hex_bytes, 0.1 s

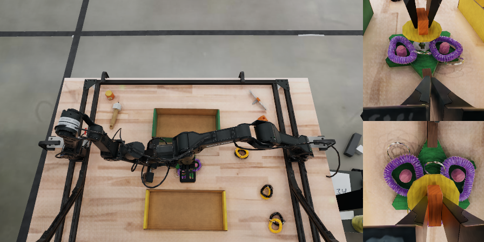R 14 995 257, 3 100 0, -1 0 100, 12. L -74 1020 258, 87 47 -11, -11 -1 -99, 0. Camera 1047, -1 91 41, 100 1 0

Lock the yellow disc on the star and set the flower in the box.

80480080D800800800FFF7F180080B800800800FFF
